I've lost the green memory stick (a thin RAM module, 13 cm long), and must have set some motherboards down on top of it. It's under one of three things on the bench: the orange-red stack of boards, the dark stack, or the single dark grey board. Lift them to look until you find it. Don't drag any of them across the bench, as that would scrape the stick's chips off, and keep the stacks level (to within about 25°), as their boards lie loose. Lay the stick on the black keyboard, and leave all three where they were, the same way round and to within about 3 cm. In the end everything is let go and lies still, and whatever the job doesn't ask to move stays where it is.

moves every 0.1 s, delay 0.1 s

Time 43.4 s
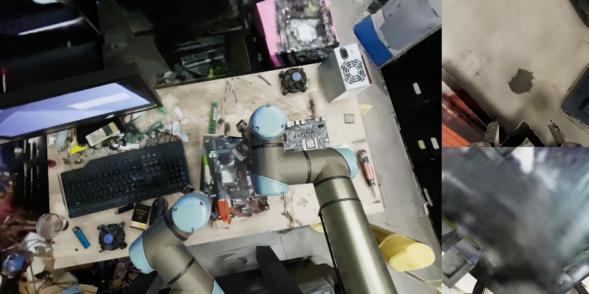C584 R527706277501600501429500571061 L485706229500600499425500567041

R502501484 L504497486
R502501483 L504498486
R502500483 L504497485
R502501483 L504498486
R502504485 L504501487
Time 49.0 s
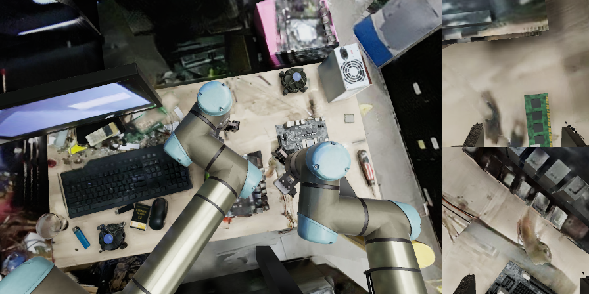C584 R553694256500600500429500571082 L497708293500600500402500518064

L489516530500494500500
L495508513500497500500
L498503504
hold
hold
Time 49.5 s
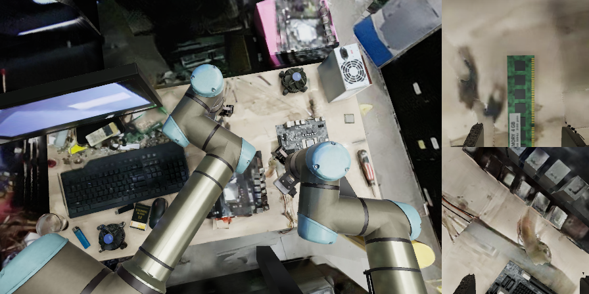C584 R553694256500600500429500571082 L493713303500600500401500511064

hold
L499506500500499500510
L499512499500499500510
L499517499499499500509
L499518499
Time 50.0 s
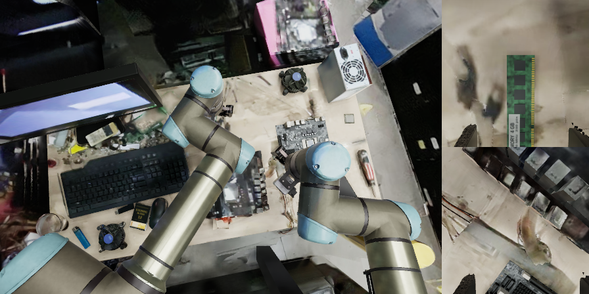C584 R553694256500600500429500571082 L493715303500600500400500510074

L500518499
L500517499500499500500
L500518498
L500517499
L500512499
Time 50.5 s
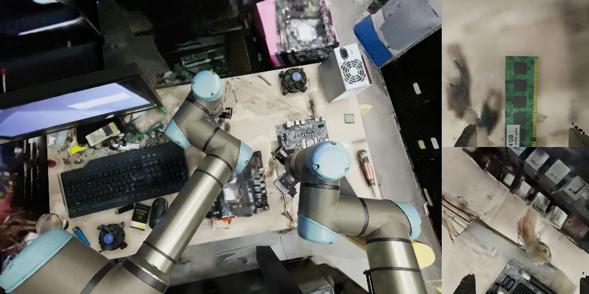C584 R553694256500600500429500571082 L493722303501600500400501509074

L500510499
L500510499
L500510499
L500508500
L500505499500499501460
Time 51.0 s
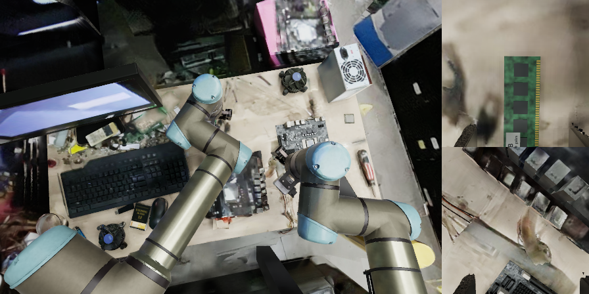C584 R553694256500600500429500571082 L493726303500600500400501509074

L500504500500499501460
L500502500500499500460
L500502500500500500460
L500502499500500500460
L500502499500500500468
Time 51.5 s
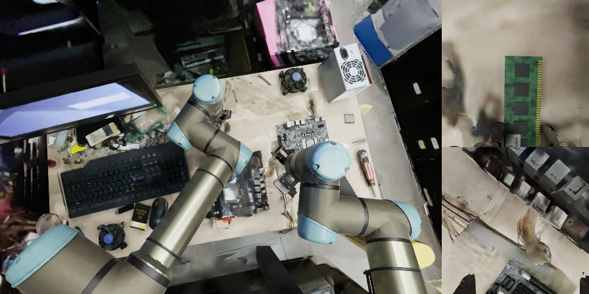C584 R553694256500600500429500571082 L493727303500600500400500507030

L500502499500500500471
L500501499500500500471
L500499499500500500471
L500498499
L500493499
L500489500
L500484500
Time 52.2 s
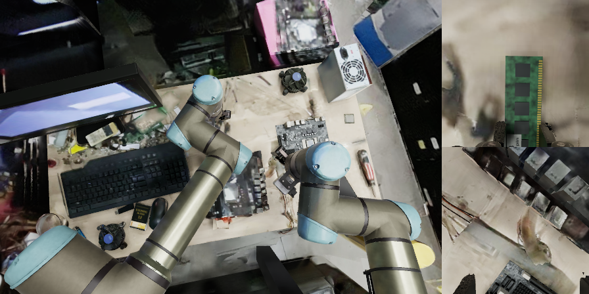C584 R553694256500600500429500571082 L493726303500600500400500507029

L501483500
L501482500
L501482501
L501488500
L500494500
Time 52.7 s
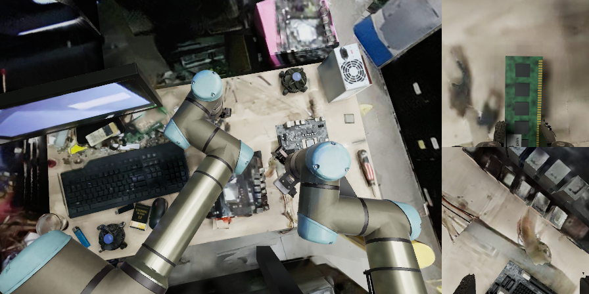C584 R553694256500600500429500571082 L493719303500600500400500507029

hold
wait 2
L497499499500502500490
L488497494500505500490
L475494486500509500490
L462491477500514500490
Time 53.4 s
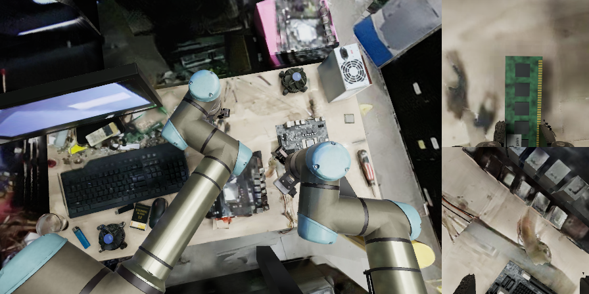C584 R553694256500600500429500571082 L490717301500600500401500511029

L451490469500518500490
L443490461500521500490
L437491454500523500490
L435493447500525500490
L434496442500525500490
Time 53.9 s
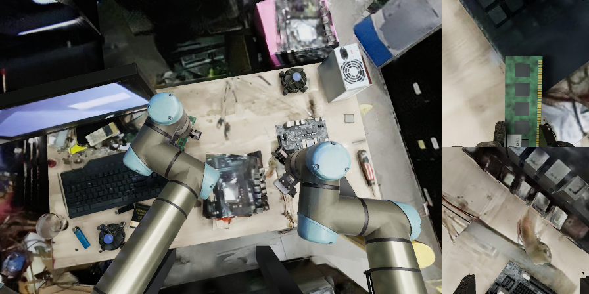C584 R553694256500600500429500571082 L466713284500600500409500541029

L437499439500524500490
L442501439500523500490
L449503443500521500490
L458504450500517500490
L468505461500513500490
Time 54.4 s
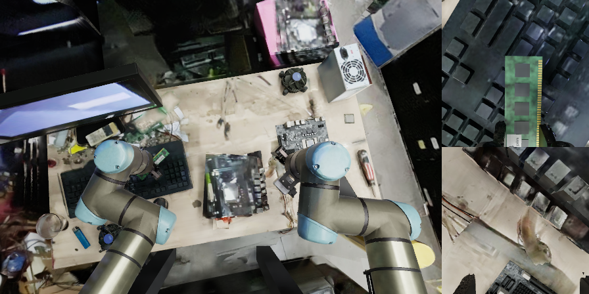C584 R553694256500600500429500571082 L439714257500600500430500571029

L481503476500508500490
L492502490500504500490
L498500498
hold
hold
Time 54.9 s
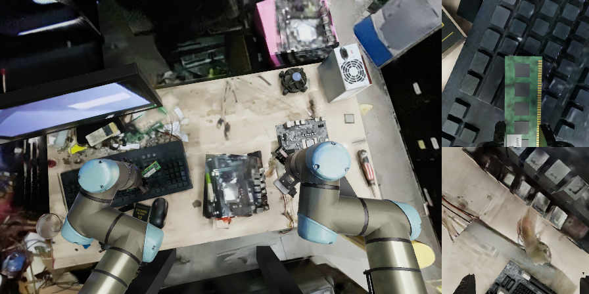C584 R553694256500600500429500571082 L433715249500600500437500578029

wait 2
L500507499
L500512500
L500513500
L500509500
L500506500500500500536
L500505500500500500536
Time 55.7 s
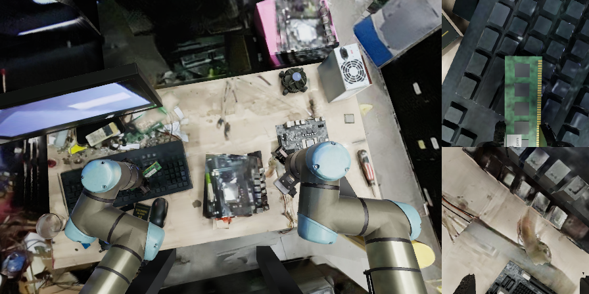C584 R553694256500600500429500571082 L432718249500600500437500578029

L500503500500500500536
L500502500500500500526
L500501500500500500514
hold
L500497500
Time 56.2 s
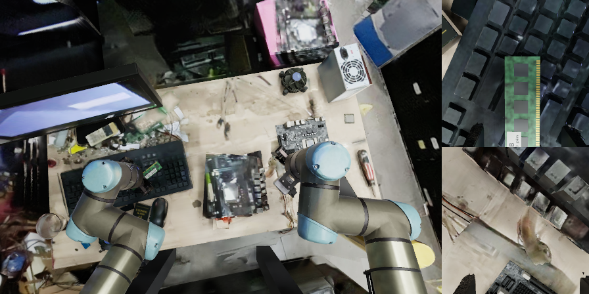C584 R553694256500600500429500571082 L432719249500600500437500578064

L500493500
L501487500
L501484501
L501483501
L501483501
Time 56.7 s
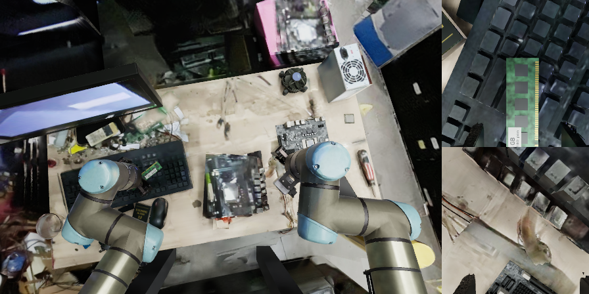C584 R553694256500600500429500571082 L432715249500600500437500578064

L500483501
L501483501
L501483501
L501483501
L501489501
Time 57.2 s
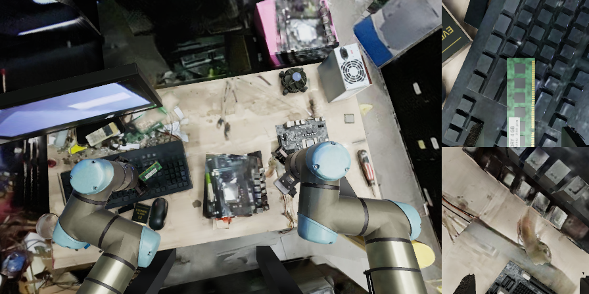C584 R553694256500600500429500571082 L432707249500600500437500578064

L500495501
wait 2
L506499499
L520498494500498500500
L540496487500497500500
L557495478500495500500
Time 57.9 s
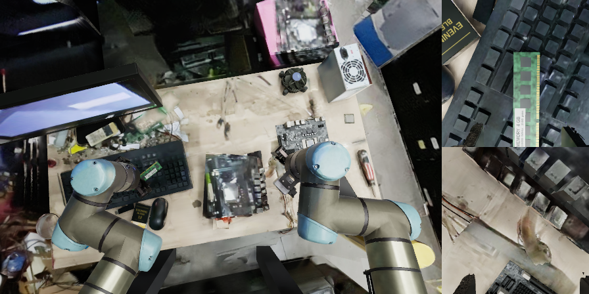C584 R553694256500600500429500571082 L437705248500600500436500577064

L569494469500495500500
L575493461500494500500
L576493455500494500500
L571493451500494500500
L562494451500494500500
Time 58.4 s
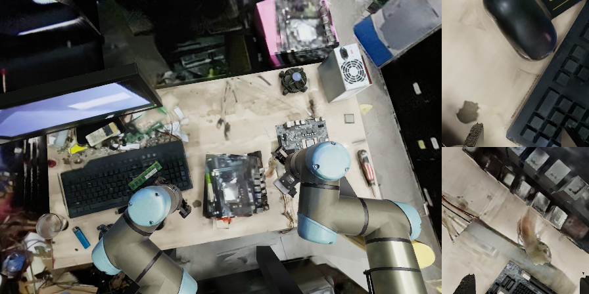C584 R553694256500600500429500571082 L468702232500600500430500571064

L551495454500495500500
L538496463500496500500
L523498475
L510499489
L502500497
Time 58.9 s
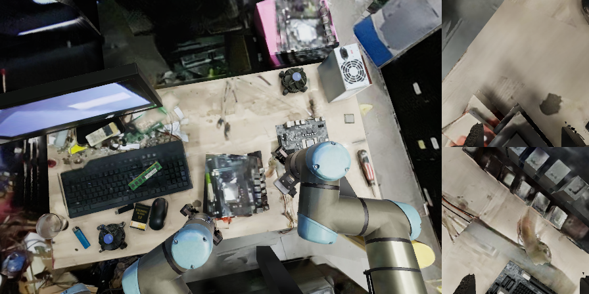C584 R553694256500600500429500571082 L487700215500600500426500567064

hold
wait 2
R476502509
R430507523
R409509527
R440507516
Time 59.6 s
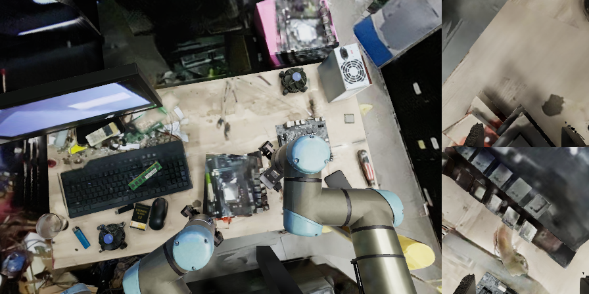C584 R538696260500600500429500571082 L488700215500600500426500567064

R482502504
hold
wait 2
R500506500 L500504501
R500512500 L500509503
R499516501 L500513503
